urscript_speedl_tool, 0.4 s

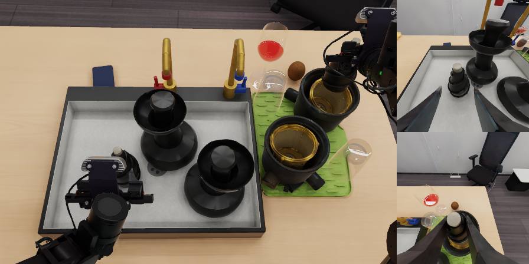R 360 588 556, -2 55 83, 100 1 2, 33. L -155 717 308, 0 42 91, 100 0 0, 59. Camera 853, 3 87 50, 100 -3 0

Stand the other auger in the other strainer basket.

speedl(in_tool([-0.051, 0.005, 0.018, 0.07, -0.05, 0.08]), a=5) # right
rq_move(255) # right
speedl(in_tool([-0.003, -0.004, 0.051, 0.01, 0.00, 0.00]), a=5) # left
rq_move(85) # left
